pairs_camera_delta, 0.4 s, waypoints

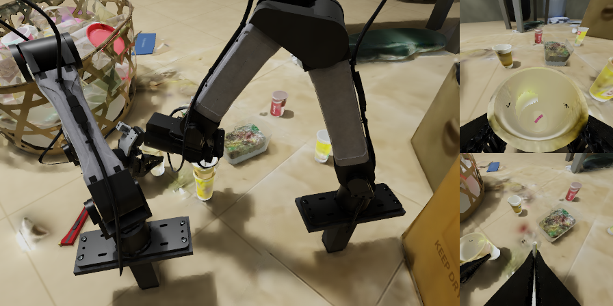R -59 -37 777, 5 -15 99, 100 9 -4, 3. L -220 1 882, 75 -15 65, 61 55 -57, 63. Camera 679, 0 -73 -69

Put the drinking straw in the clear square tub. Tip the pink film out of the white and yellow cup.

R: position x=-1 y=-55 z=-52 rotation rx=+0.1 ry=-0.3 rz=+0.3 grip=-2 | L: position x=-1 y=-23 z=-19 rotation rx=+0.2 ry=-0.2 rz=+0.3 grip=-2
